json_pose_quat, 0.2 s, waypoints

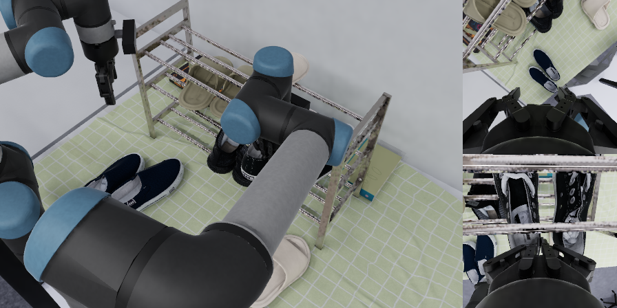R 461 -86 263, 0 -5 -100, -3 -100 5, 6. L 329 291 364, -2 0 -100, -69 -73 1, 85. Camera -90 -412 1065, 49 40 -78, 63 -78 0
{"right": {"position": [0.461, -0.086, 0.263], "rotation": [0.025, 1.000, -0.013, 0.003], "gripper": 0.006}, "left": {"position": [0.329, 0.291, 0.364], "rotation": [0.001, 0.929, -0.370, -0.009], "gripper": 0.085}}

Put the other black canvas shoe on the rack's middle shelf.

{"right": {"position": [0.463, -0.087, 0.261], "rotation": [0.026, 1.000, -0.014, 0.000], "gripper": 0.000}}
